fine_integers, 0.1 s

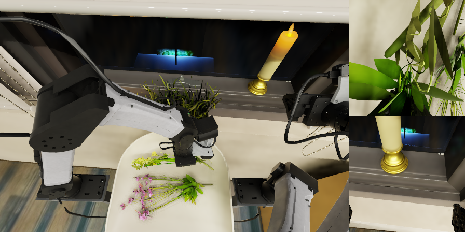R 190 -349 240, 84 1 -54, 1 -100 -1, 94. L 106 -49 -26, -9 -8 -99, -99 -14 10, 16. Camera -79 -23 573, 54 2 -84, 2 -100 -1
18959,-34864,24007,-27433,-124,-15059,9400,10605,-4912,-2614,22845,-19800,-304,1592

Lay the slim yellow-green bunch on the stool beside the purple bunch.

18960,-34852,24025,-27425,-131,-15067,9400,10059,-4114,-3720,23031,-20350,-1006,1164
